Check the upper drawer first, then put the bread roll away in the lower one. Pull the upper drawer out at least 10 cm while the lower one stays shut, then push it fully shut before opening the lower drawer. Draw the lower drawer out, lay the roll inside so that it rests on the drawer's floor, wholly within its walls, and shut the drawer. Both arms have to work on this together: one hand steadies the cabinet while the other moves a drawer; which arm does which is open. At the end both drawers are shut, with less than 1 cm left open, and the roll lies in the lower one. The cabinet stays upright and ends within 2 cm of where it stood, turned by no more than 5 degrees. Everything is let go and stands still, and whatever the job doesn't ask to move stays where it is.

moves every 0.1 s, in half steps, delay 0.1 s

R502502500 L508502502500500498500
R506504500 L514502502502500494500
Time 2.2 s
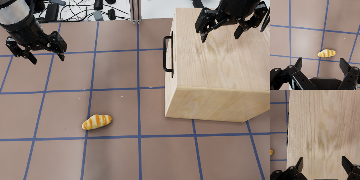C564 R555602335505600504600495504088 L424618330500600495599500511088

R520512500 L552508510506500480500
R532520502498500502500 L586514518510500468500
R546528502498500504500 L636522528516498450460
R556534502496500506500 L676528536520498436460
R562538502496500506500 L706532542524498424460
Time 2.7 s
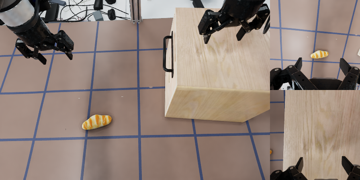C564 R558604336504600503600495504088 L434620332513599498599488511088

R566540502496500506500 L724532544526498418490
R566542502496500506500 L732532546528498414468
R568542502496500504500 L736530544528498412483
R564540500 L738532544528498410500
R558536500498500504500 L738532542526500410500
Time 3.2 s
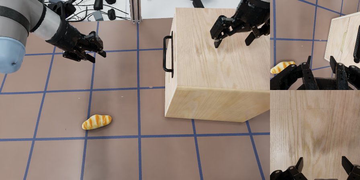C564 R567611336502600501600498504088 L466625340552585512585447508046

R544526500 L726530538526500414500
R530518500 L714528534524500420500
R518510500 L672522524518502436500
R510506500 L632516514514502450500
R506502500 L586510504508502468500
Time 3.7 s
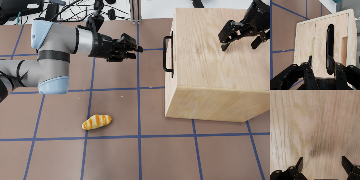C564 R574615336500600500600500504088 L499630347581554522555417499044

L550506500506502480500
L526504498502500490500
L514502498
L506502498
L504500498
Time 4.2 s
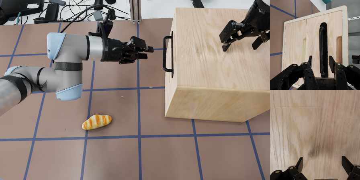C564 R574615336500600500600500504088 L507631348587544524546411496044

hold
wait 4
R500502500 L504502502
L508504502
R500508500 L528510504
R500514500 L546516508
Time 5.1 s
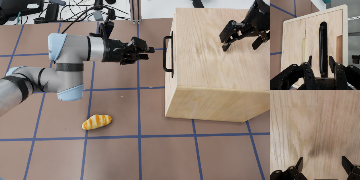C564 R574615336500600500600500504088 L508631347587543523545411497044

R500518500 L566524510
R500522500 L580528512
R500520500 L580528512
R500518500 L574526510
R500516500 L554520508
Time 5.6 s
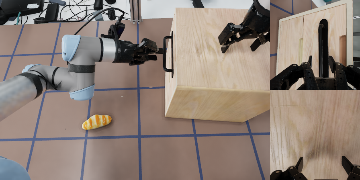C564 R574617336500600500600500504088 L517635348587544523545411497044

R500516500 L536512506
R500516500 L520508504502500500460
R500514500 L508504504502500500460
R500512500 L502502504502500500460
R500508500 L498500504
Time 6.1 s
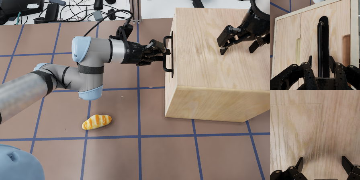C564 R574619336500600500600500504088 L523637349587543523545411496037

R500506500 L496500502500500500469
R500504500 L496498502500500500484
R500504500 L498498500500500498488
R500504500 L498498500500500498488
R500504500 L498498500500500500488
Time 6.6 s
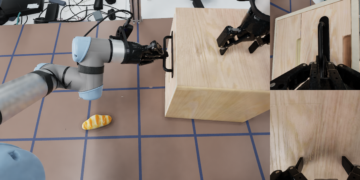C564 R574619336500600501600500504088 L523637349587543523545411496012

R500504500
R500504500
R500504500
R500504500
R500504500
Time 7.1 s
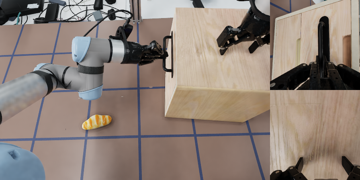C564 R574619336500600501600500504088 L523637349587543523545411496012

R500504500
R500504500
R500504500
R500504500 L496498502
R500504500 L490498502
R500504500 L464498504
R500504500 L440498504
R500504500 L408498506
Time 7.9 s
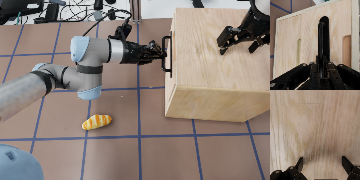C564 R574619336500600501600500504088 L521637349587544523546411496012

R500504500 L384498508
R500504500 L370498510
R500504500 L362498510
R500504500 L374498508
R500504500 L386498506
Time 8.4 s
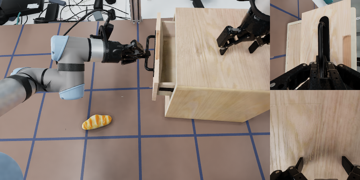C564 R574619336500600501600500504088 L504637351587544523546411496012

R500504500 L418498504
R500504500 L446498502
R500504500 L470498500
R500504500 L486498498
R500504500 L500498498
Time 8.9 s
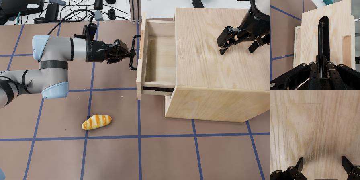C564 R574619336500600501600500504088 L492637352587544524546411496012

R500504500 L510498498
R500504500 L540498496
R500504500 L566498494
R500504500 L600498492
R500504500 L622498490
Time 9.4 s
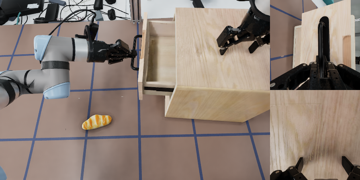C564 R574619336500600501600500504088 L495637351587544524546411496012

R500504500 L634498490
R500504500 L640498490
R500504500 L626498492
R500504500 L610498492
R500504500 L584498494
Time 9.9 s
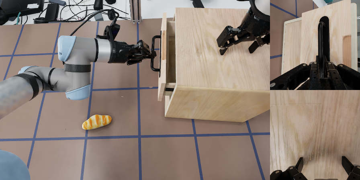C564 R574619336500600501600500504088 L513637350587544523546411497012

R500504500 L562498496
R500504500 L540498498
R500504500 L526498500
R500504500 L516498500500500498540
R500504500 L510498502500500498540
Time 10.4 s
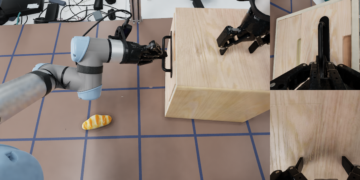C564 R574619336500600501600500504088 L522637349587544523546411497012

R500504500 L504498502500500498540
R500504500 L502498502502500498540
R500504500 L478504502500500500540
R500504500 L456506502500500500540
R500504500 L432510504498500500537
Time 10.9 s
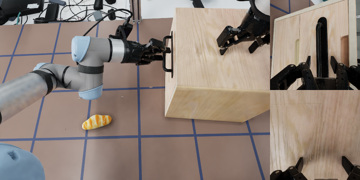C564 R574619336500600501600500504088 L522636350587543524545411496052

R500504500 L414510504498500500536
R500504500 L428542502498500500529
R500504500 L444572500500500500516
R500504500 L466616500
R500504500 L482652500
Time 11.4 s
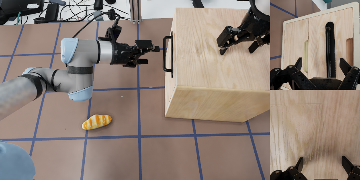C564 R574619336500600501600500504088 L512640350587543524545411496088

R500504500 L506670504504490500500
R500504500 L524678506508480500500
R500504500 L544650510512468500500
R500504500 L556620512516460500500
R500504500 L550580510514466498500
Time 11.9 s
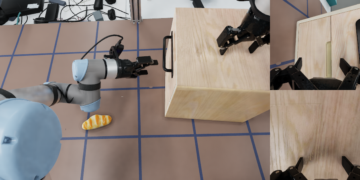C564 R574619336500600501600500504088 L514663352585542531545411496088

R500504500 L538548508512472498500
R500504500 L524524506508482498500
R500504500 L512512504504490500500
R500504500 L506506502
R500504500 L502504500
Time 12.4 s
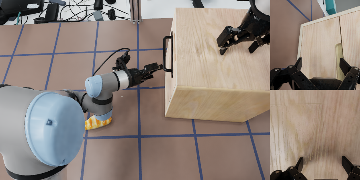C564 R574619336500600501600500504088 L519671353581539544545411497088

R500504500 L500504500
R500504500
R500504500
R500504500
R500504500
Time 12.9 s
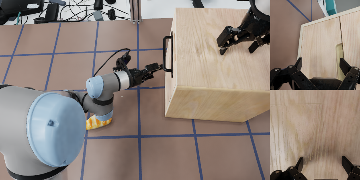C564 R574619336500600501600500504088 L519671353580539545545411497088

R500504500
R500504500
R500504500
R500504500
R500504500
R500504500 L502500500
R500504500 L506500500
R500504500 L516504498
R500504500 L528506498
R500504500 L536510498
R500504500 L542510498
R500504500 L536510498
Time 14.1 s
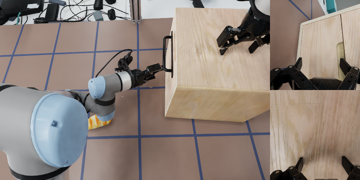C564 R574619336500600501600500504088 L522672353580540545545411497088

R500504500 L530510498
R500504500 L520512500
R500504500 L512514500
R500504500 L506514500
R500504500 L504516500
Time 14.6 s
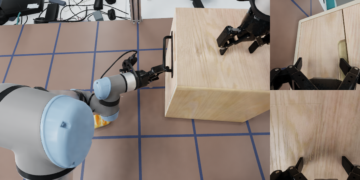C564 R574619336500600501600500504088 L526674352580540545545411497088

R500504500 L500512500
R500504500 L498510500
R500504500 L482510502
R500504500 L466510502
R500504500 L434510504
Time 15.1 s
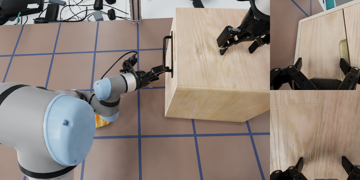C564 R574619336500600501600500504088 L526674352580539545545411496089

R500504500 L408510506
R500504500 L386510508
R500504500 L372510508
R500504500 L364510508
R500504500 L358510508
